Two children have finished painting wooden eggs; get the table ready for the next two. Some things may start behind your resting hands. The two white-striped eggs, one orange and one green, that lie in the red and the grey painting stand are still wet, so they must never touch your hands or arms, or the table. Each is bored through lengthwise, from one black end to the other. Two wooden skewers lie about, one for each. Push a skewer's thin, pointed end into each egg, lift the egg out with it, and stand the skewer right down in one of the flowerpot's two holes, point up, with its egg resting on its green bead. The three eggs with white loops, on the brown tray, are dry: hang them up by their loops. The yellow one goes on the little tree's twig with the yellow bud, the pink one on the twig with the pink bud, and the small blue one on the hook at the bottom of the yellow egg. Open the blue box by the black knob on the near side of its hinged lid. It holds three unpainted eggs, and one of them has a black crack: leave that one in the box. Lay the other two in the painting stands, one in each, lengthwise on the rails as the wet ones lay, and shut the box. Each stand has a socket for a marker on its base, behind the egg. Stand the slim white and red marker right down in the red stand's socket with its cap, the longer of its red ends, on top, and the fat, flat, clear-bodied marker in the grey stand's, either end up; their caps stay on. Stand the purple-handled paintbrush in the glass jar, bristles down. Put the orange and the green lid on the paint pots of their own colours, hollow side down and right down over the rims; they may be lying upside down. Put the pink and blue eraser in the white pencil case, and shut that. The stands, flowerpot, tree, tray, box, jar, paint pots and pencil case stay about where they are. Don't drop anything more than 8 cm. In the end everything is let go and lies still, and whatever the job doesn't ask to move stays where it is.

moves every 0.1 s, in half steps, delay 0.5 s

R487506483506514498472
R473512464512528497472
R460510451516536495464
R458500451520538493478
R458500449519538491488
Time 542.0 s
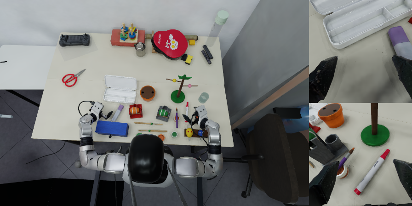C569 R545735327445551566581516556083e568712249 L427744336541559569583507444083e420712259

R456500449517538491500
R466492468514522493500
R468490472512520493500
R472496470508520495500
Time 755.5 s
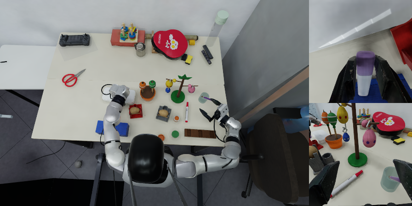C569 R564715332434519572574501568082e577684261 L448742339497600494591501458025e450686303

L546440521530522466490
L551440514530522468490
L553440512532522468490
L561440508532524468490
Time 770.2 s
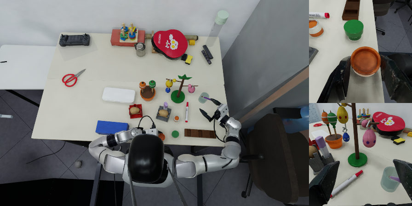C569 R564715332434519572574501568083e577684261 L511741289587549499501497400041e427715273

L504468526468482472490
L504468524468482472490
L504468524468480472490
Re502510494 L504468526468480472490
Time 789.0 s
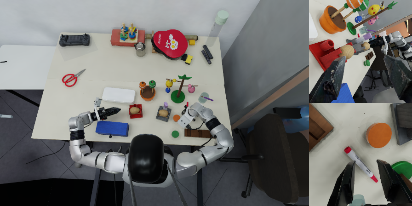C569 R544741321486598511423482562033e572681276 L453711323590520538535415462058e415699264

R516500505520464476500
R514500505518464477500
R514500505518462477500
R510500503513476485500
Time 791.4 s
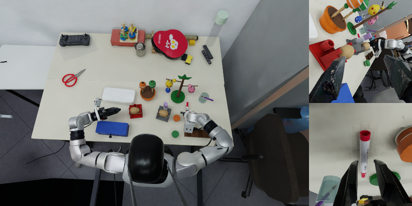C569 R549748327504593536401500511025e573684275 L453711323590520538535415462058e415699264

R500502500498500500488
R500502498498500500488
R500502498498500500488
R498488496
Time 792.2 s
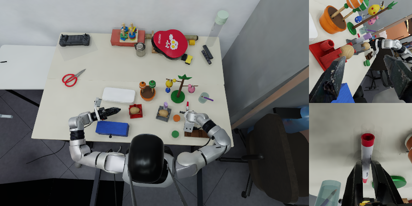C569 R550751328504593536401500512013e572686276 L453711323590520538535415462058e415699264

R494484500
R494494500
R496494500
R496496500
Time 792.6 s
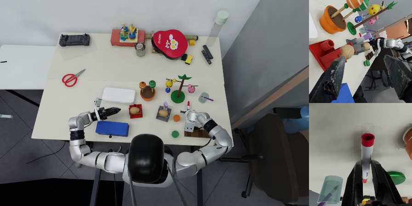C569 R551747328505593536401501512013e572684276 L453711323590520538535415462058e415699264

R496496502
R498496502
hold
hold
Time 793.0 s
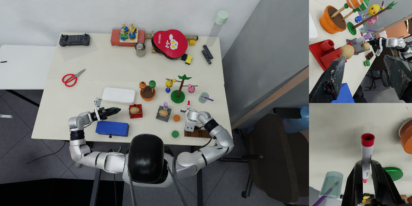C569 R551745328505593535401501512013e572682275 L453711323590520538535415462058e415699264

hold
hold
R484478505508490497490 L528492504504508498478
R467456510514480495490 L559484506510516493478
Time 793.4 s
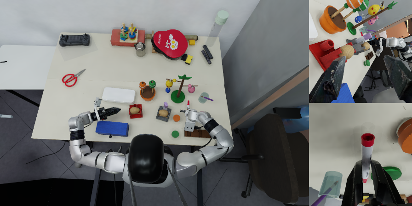C569 R550744328504593536401500512013e572682275 L453711323590520538535415462058e415699264

R461452511516476495490 L569482505511520491487
R456452507514474493490 L572484503512522493500
R456450507515472491490 L575480505512522493500
R458454505514474493490 L571482505512520493500
R454456503516472493490 L570482503512520493500
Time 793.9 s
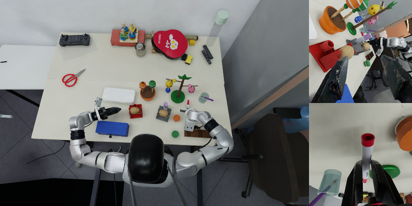C569 R549742328504593538400500509013e572682276 L455710324591519537534415460044e415700265

R450454504517470491490 L577480504514522493500
R456462503516474493490 L564484503512518493500
R450464502516472493490 L536496501506510498500
R444460502519470491490 L512502499
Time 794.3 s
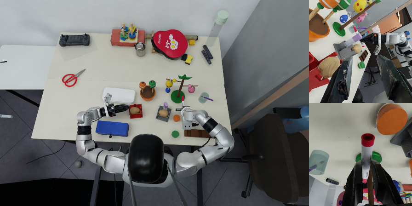C569 R541733330500589546400503494013e572679276 L467707325596512526525417449037e419703272

R430454501523462490490 L506498500
R432458497525462490490 L506496500
R431464495525464492490 L506496500
R431466493527464492490 L506496500
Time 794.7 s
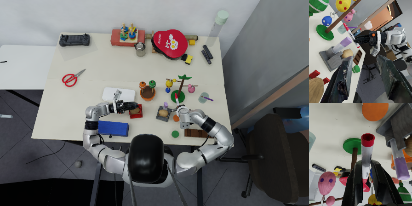C569 R533725331495584554403508479013e571677278 L478703326598506517515420442037e423706278

R429472491527464492490 L504496500
R429476489529464492490 L504496498
R433482487527466492490 L502498500
R443486488524472494490
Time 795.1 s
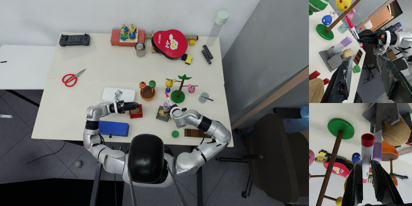C569 R521717331487577562410516460013e568676282 L479704326598507516515420442037e423706278

R453490489520476495490
R474496496512486497490
R480498495512488497490
R479500493510490497490
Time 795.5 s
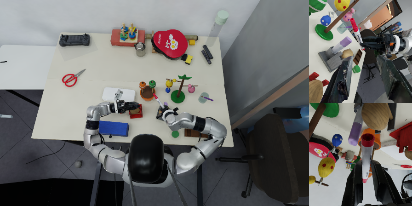C569 R508713329475568569421527445013e564677286 L479704326599507516515421441037e423706278

R475502492510488497490
R479502493508490497490
R484500495508492497490
R484502495508492497490
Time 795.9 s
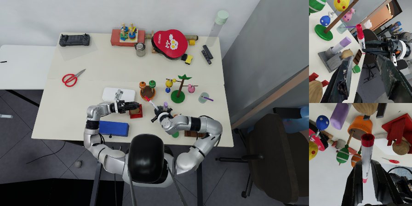C569 R500710327467562572429534438013e561678290 L479703326599506515514421441037e423706279

R482500495508490497490
R484500497508492497490
R490502499506494498490
R494502498
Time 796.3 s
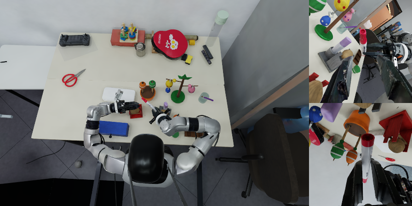C569 R497710326463559572433537436013e559679291 L479703326599506515514421441037e423706279

hold
hold
hold
hold
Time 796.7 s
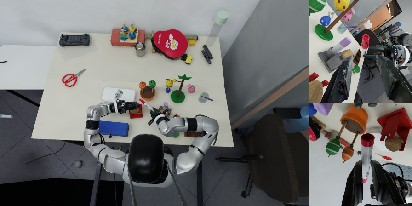C569 R494710325460557572436540434013e558679292 L479703326599506515514421441037e423706279

hold
hold
hold
hold
